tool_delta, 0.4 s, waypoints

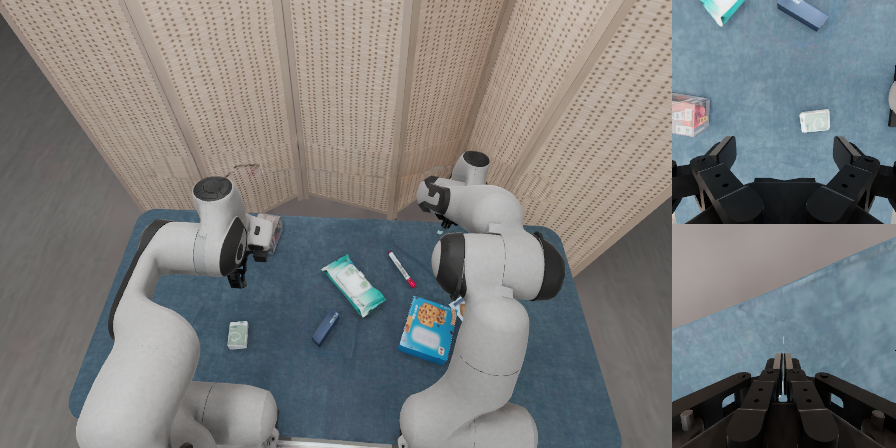R 361 1120 744, -1 100 4, 91 3 -42, 2. L -227 902 469, -1 100 3, -8 3 -100, 85. Camera 1217, 0 83 55, 100 0 0

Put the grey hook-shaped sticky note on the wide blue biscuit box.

R481505495497497500498
